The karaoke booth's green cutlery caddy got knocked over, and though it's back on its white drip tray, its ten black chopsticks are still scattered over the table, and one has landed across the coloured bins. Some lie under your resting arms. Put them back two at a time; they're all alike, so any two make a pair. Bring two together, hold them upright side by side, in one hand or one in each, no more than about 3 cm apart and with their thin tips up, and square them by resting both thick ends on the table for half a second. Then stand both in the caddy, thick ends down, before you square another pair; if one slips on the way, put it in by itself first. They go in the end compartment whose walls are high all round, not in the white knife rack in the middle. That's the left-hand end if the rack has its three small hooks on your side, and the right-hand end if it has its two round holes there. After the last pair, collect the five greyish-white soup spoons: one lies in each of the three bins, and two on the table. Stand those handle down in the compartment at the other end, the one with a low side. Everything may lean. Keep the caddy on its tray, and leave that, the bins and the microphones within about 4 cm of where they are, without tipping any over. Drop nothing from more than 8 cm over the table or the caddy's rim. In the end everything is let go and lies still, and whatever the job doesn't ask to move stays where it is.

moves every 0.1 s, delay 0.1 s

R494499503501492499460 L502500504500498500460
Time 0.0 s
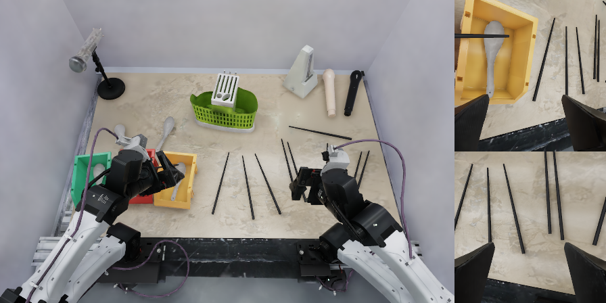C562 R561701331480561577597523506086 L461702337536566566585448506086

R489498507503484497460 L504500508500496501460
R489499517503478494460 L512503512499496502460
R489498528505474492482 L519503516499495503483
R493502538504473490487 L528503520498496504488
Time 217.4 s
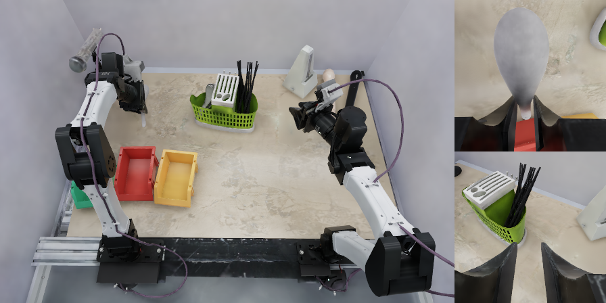C562 R553673382451510587587502549030 L431709406523584549597484483016

L540475513522524496490
L540474512522524496490
L540473512522524496490
L540473511522524495490
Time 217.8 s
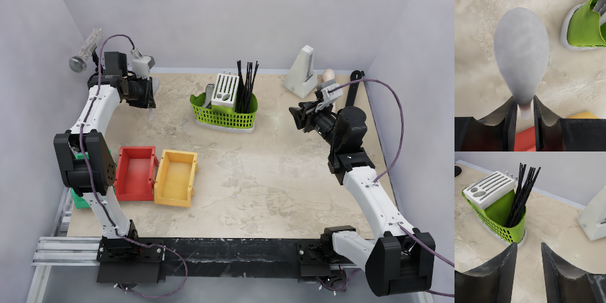C562 R553673382451510587587502549030 L441702407536574557591485462016

L540474510522524495490
L541473509522525495490
L541473509523525495490
L541472508523525495490
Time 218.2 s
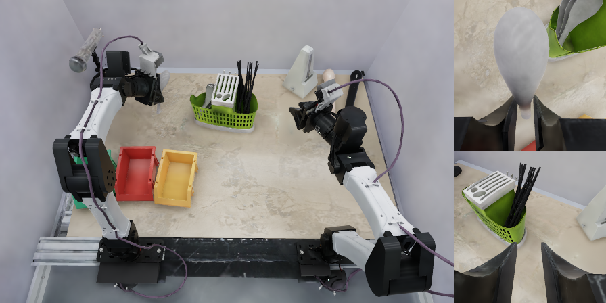C562 R553673382451510587587502549030 L450694408550563560581490442016

L541472507523525495490
L541472506523525495490
L541471506523525495490
L541471505522524495490
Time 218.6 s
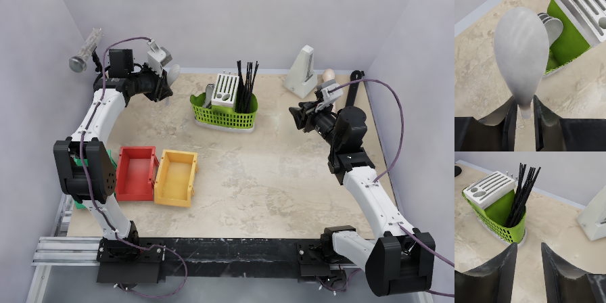C562 R553673382451510587587502549030 L459687410564550558567499426016

L541472506522523496490
L541471508522521496490
L542475512520518496490
L543479516519515496490
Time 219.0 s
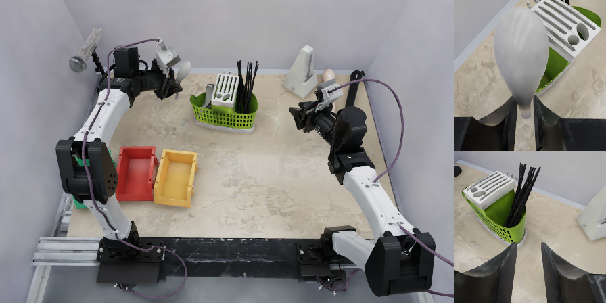C562 R553673382451510587587502549030 L468681410575540552554509416016

L545492519515511497490
L546509520511508497490
L541528518507506498490
L534540517505503498490
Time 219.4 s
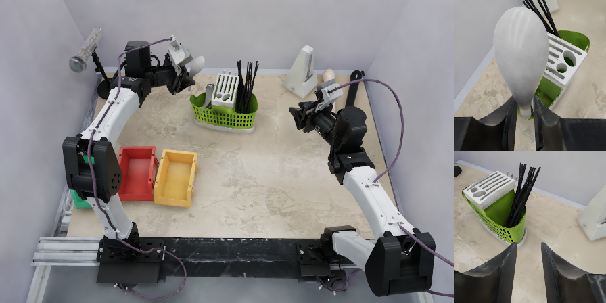C562 R553673382451510587587502549030 L480679412581533548545518412016

L521536514503501499490
L513542511
L508541510
L507543508500499499490
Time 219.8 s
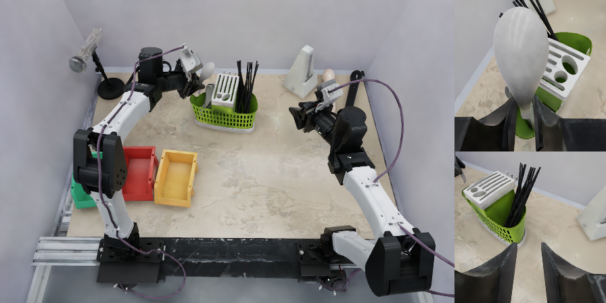C562 R553673382451510587587502549030 L484686414582531548544520412016

L507537507
L507534507
L507531505
L507530504
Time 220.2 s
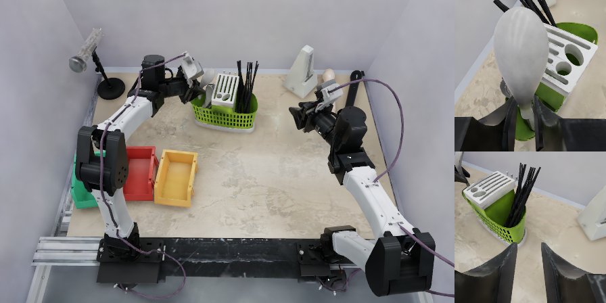C562 R553673382451510587587502549030 L484693414582531548544520412016

L507531504
L507530504
L507529503497500499490
L506528501497500500490
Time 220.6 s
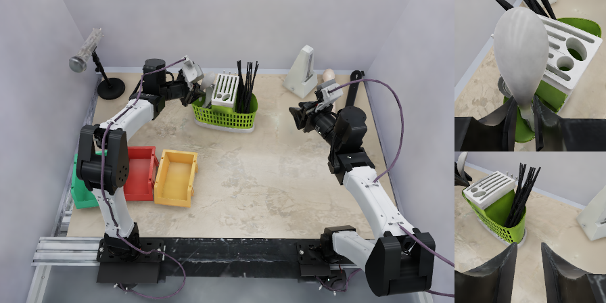C562 R553673382451510587587502549030 L484696414582531548544520412016

L506529500496500500490
L506528500496500500490
L506526500497500500490
L506525501
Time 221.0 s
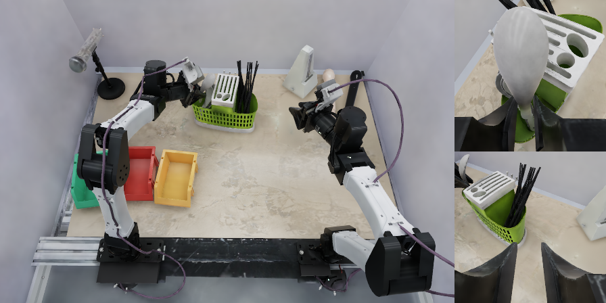C562 R553673382451510587587502549030 L484698414582532548544519412016

L506523500
L506522501
L506522501
L505520501
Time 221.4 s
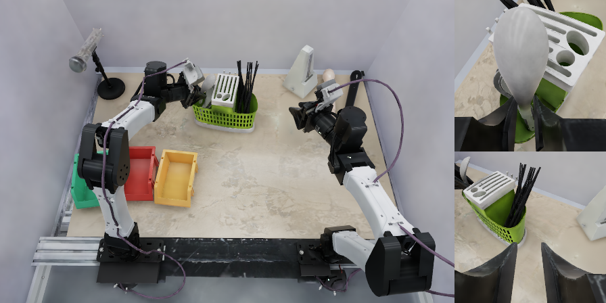C562 R553673382451510587587502549030 L485701414582532547544518412016

L504512501
L502501502
L500494502
L500494501
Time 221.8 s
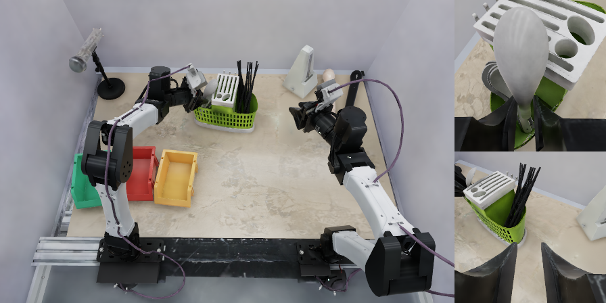C562 R553673382451510587587502549030 L486705414582533547544517412016

L500496500
L499496500
L500497500
L500497500
L500497500
L500497500
L499497500
L500497500500500500517
L500497500500500500517
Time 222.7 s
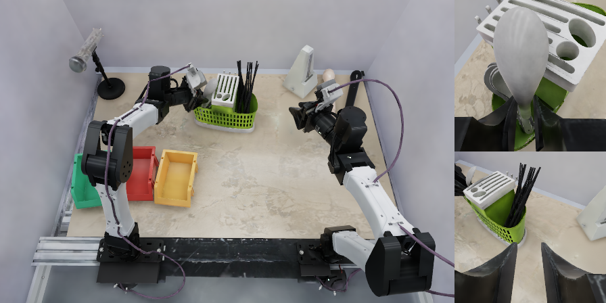C562 R553673382451510587587502549030 L486704414582533547544517412023

L500498500500500500534
L500498500500500500520
L500498500500500500513
hold
